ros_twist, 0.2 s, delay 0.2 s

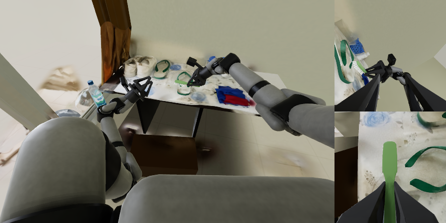R 672 -51 74, 22 64 -74, 95 -32 0, 14. L 594 156 141, 61 -69 38, -47 7 88, 41. Base. Camera 64 61 482, 69 1 -72, 2 -100 0

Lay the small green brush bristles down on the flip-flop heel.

right_twist: {linear: {x: 0.005, y: 0.003, z: -0.020}, angular: {x: -0.01, y: -0.01, z: 0.01}}
right_gripper: {position: 0.000}
left_twist: {linear: {x: 0.000, y: 0.009, z: 0.000}, angular: {x: 0.01, y: 0.01, z: 0.02}}
left_gripper: {position: 0.043}
cmd_vel: {linear: {x: 0.000, y: 0.000}, angular: {z: 0.00}}
